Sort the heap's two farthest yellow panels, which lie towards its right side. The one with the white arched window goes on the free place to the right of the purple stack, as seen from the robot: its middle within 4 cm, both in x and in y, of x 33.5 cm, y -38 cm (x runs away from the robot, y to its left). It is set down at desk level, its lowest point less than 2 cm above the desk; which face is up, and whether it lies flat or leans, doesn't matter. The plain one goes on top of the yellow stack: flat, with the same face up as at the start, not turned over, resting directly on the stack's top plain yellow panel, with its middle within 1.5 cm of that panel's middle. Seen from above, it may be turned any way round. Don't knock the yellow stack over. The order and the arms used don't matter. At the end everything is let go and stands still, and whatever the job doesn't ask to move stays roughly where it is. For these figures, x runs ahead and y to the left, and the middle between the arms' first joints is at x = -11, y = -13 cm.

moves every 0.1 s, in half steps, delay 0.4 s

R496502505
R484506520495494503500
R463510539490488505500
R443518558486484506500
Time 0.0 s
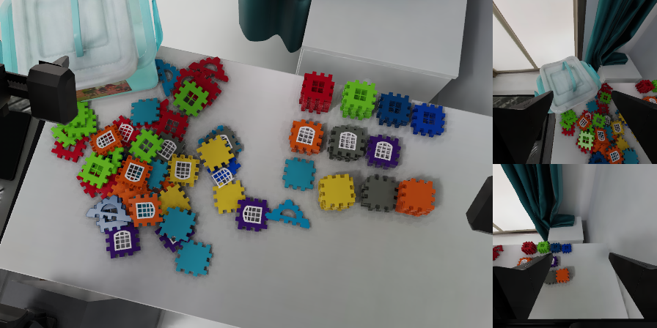C575 R587627279519563575597500476087 L435627319518562576597501476086

R423528571482480505500
R402540579477476506500
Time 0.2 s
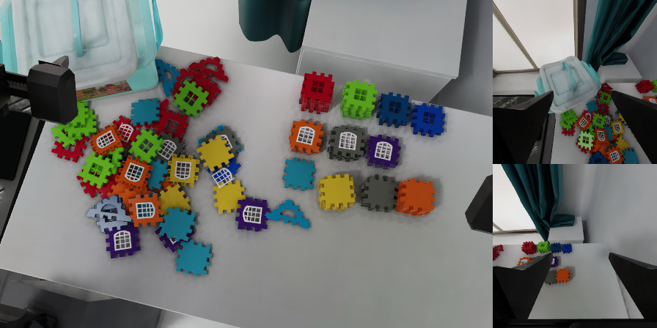C575 R587627280518564575597500477087 L435627319518562576597501476086

R380550582476472505500
R360564578474470505500
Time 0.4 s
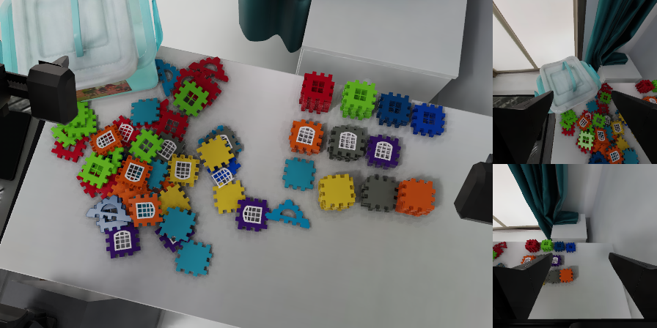C575 R582629284513567573598501481087 L435627319518562576597501476086

R344576569472470502500
R330588552471470498500
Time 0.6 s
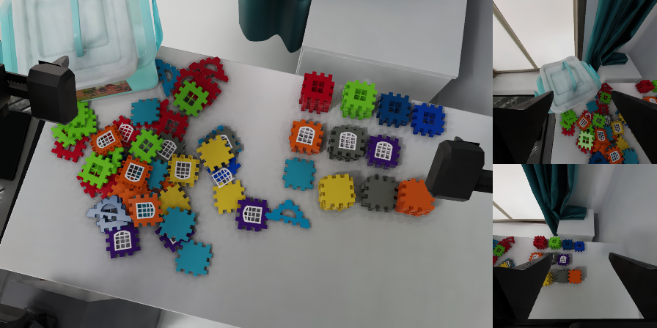C575 R574632292506573568599502489087 L435627319518562576597501476086

R323596534470470495500
R325602513473470494500
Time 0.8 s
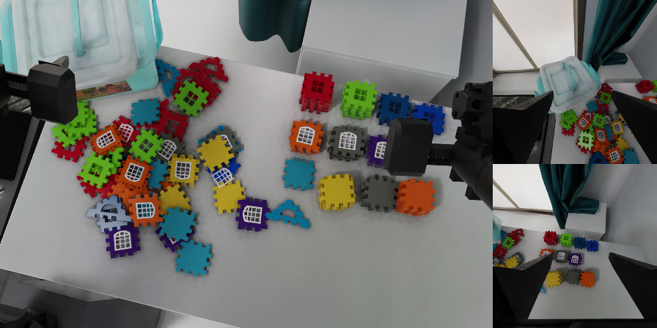C575 R561638300498579562600503499087 L435627319518562576597501476086

R335604495475472493500
R349598481478476491500
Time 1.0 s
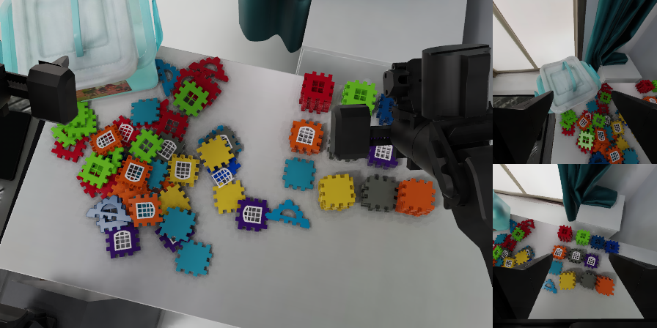C575 R545646306492585553599504509087 L435627319518562576597501476086

R371590472480478490500
R396576470486482492500
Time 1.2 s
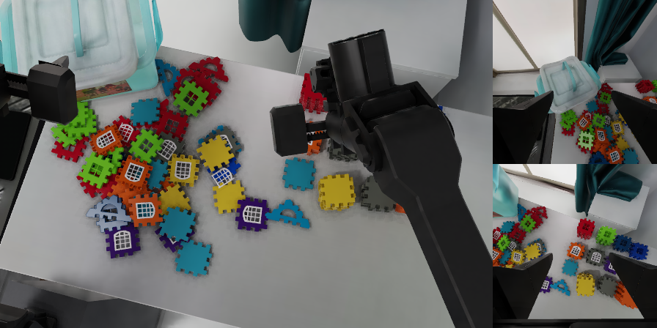C575 R527657309488590542598503520087 L435627319518562576597501476086

R426556474492488493500
R458534481495494496500
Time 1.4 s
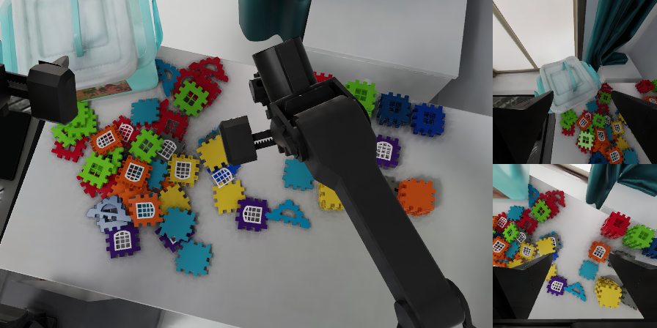C575 R510667307487593533596503529087 L435627319518562576597501476086

R485512494
hold
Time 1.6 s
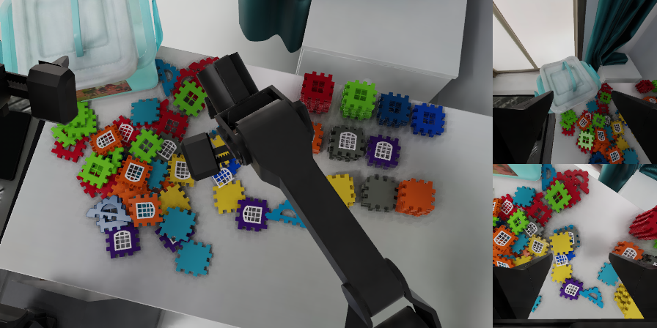C575 R498676304488596526593502536087 L435627319518562576597501476086

hold
hold
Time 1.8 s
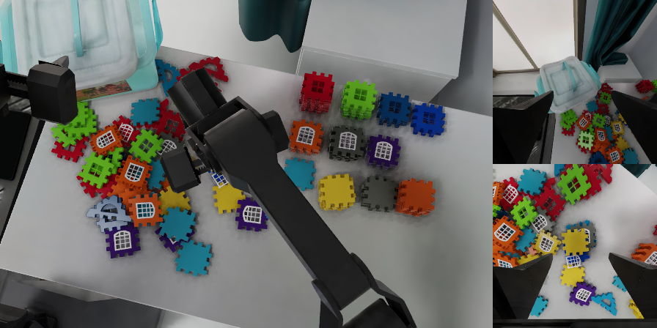C575 R491681301489597523592501540087 L435627319518562576597501476086

hold
hold
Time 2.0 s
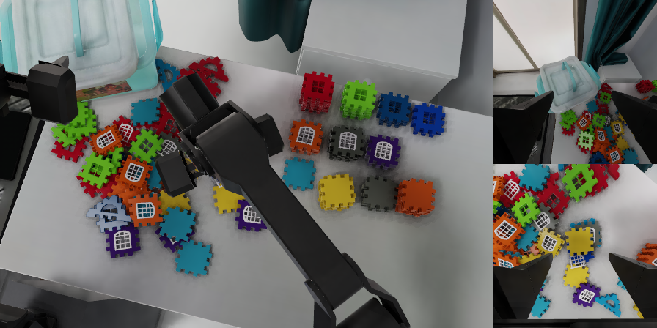C575 R490682301490597522592501540087 L435627319518562576597501476086

R495508509502494501472
R491516516502490501472
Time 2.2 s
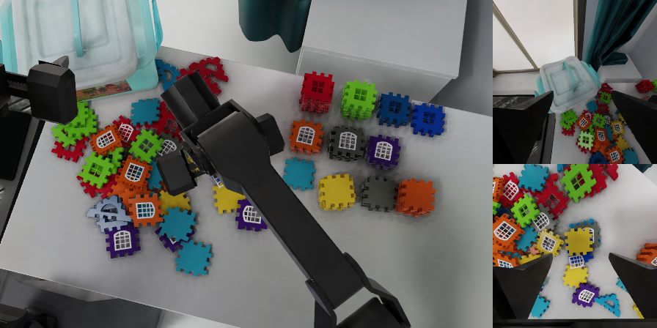C575 R490682301490597522592501540087 L435627319518562576597501476086

R490524520504488501486
R493520517503492503508
R497522512
R497522510
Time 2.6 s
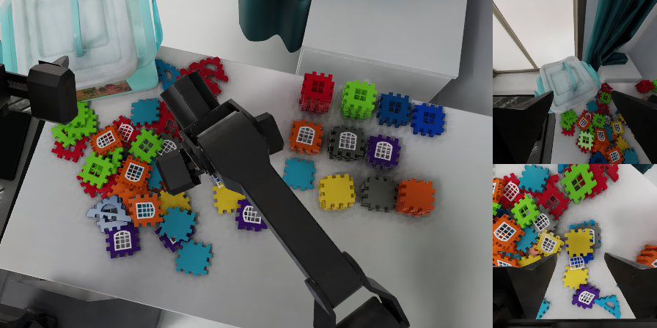C575 R490683302489597523591501542062 L435627319518562576597501476086

R499516504
R499510502
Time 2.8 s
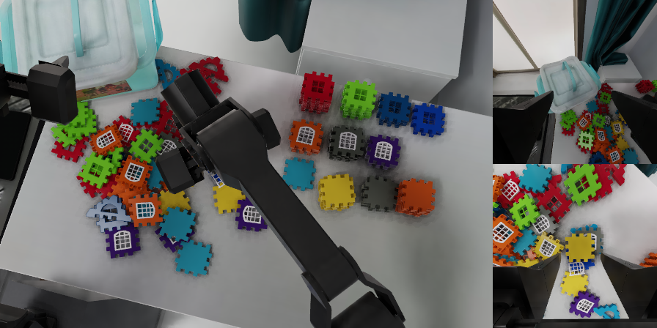C575 R489685304487596523589501545060 L435627319518562576597501476086

R500510500
R500510500
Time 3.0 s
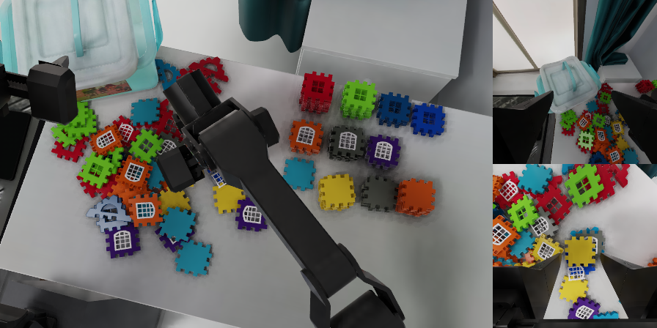C575 R488687305486596524589501546060 L435627319518562576597501476086

R500508500
R500506500
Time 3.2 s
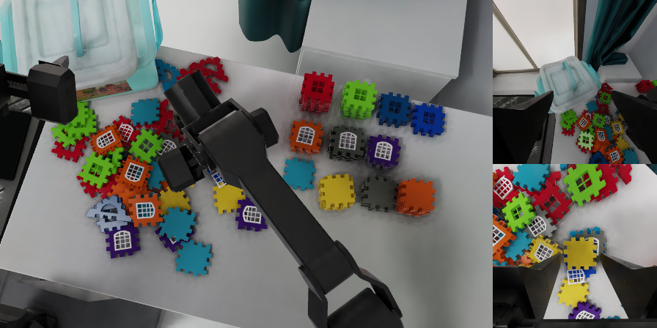C575 R488689305487596524589501546060 L435627319518562576597501476086

hold
R500500500500500500460
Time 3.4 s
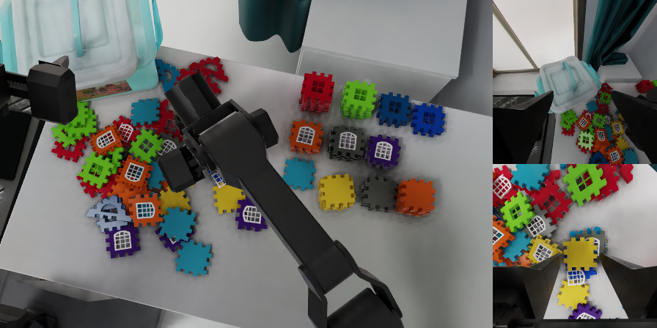C575 R488690305487596524589501546060 L435627319518562576597501476086

R500498500500500500460
R500500500500500500460
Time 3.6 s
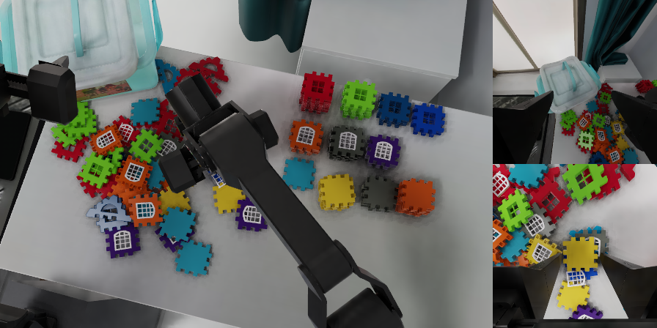C575 R488691305487596524589501546060 L435627319518562576597501476086

R499500502500498500462
R500500500500500500462
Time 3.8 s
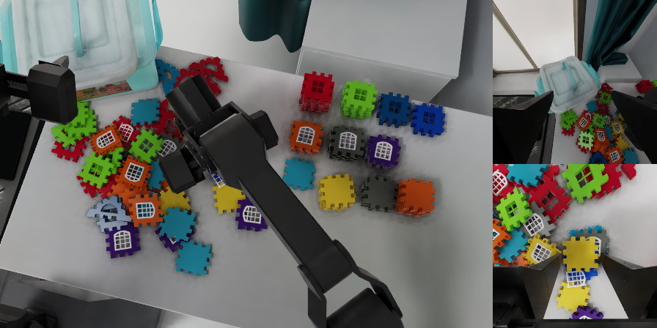C575 R488691305487596524589501546052 L435627319518562576597501476086

R502500501500500500462
R502492501
